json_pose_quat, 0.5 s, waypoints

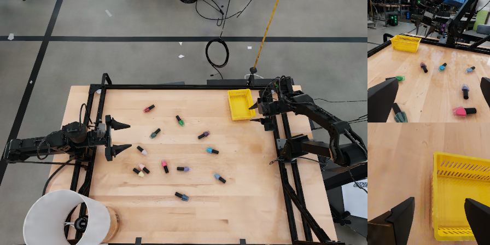R 176 -300 87, 11 66 -74, 97 9 23, 47. L 32 232 180, 16 -98 -14, -98 -18 12, 80. Camera -296 10 1035, 41 0 -91, 1 -100 0
{"right": {"position": [0.176, -0.300, 0.087], "rotation": [0.180, -0.596, -0.718, -0.313], "gripper": 0.047}, "left": {"position": [0.032, 0.232, 0.180], "rotation": [0.455, 0.603, -0.453, 0.474], "gripper": 0.080}}

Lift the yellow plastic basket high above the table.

{"right": {"position": [0.181, -0.279, 0.050], "rotation": [0.187, -0.602, -0.713, -0.307], "gripper": 0.021}, "left": {"rotation": [0.455, 0.603, -0.453, 0.475]}}
